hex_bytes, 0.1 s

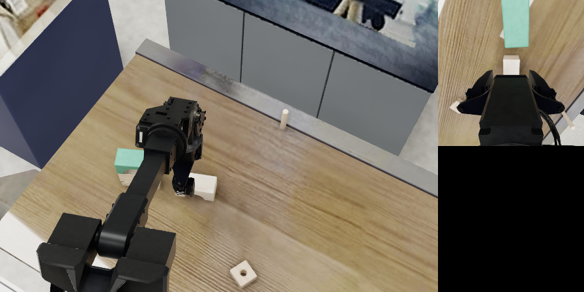R -43 777 403, 0 100 2, 16 -2 99, 55. Camera 841, 0 87 50, 100 0 0

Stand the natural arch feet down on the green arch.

7FA8008228017FD809005
